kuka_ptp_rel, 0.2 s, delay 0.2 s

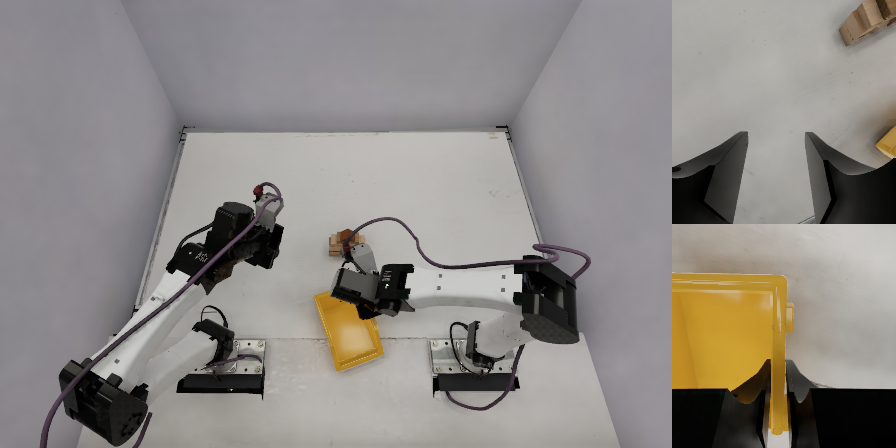R joints 74 86 54 -44 20 56, 100 -46 81, 38 13 -92, 34 -94 1, 12. L joints -26 50 43 -37 2 5, 224 196 167, 62 -33 -71, -46 -89 0, 50. Camera -169 29 963, 50 0 -87, 0 -100 0

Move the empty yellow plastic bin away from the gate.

R: PTP_REL {A1 -5.58, A2 -3.28, A3 -2.51, A4 0.49, A5 -2.07, A6 -5.54}
R: GRIP(0.0)
L: GRIP(50.2)
